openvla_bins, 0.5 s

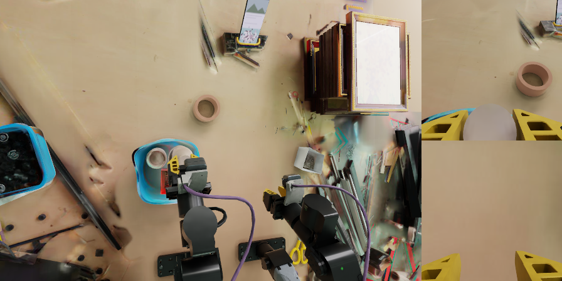R 204 161 632, -24 -40 88, 97 -10 22, 38. L -65 47 485, -20 -85 49, 96 -8 25, 30. Camera 723, 23 0 -97

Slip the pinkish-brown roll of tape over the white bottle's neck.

128 128 128 128 128 128 103 128 128 128 128 128 128 255
